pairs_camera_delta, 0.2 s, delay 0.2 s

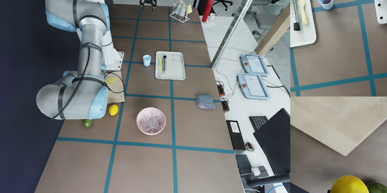R -414 52 1096, -40 80 44, 73 57 -38, 56. L 26 -776 1340, -1 57 82, -96 -23 14, 87. Camera 1013, 1 -57 -82

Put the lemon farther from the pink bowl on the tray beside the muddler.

R: position x=+87 y=-75 z=-30 rotation rx=+1.9 ry=-7.4 rz=-4.0 grip=-40 | L: position x=+0 y=+0 z=+0 grip=+1
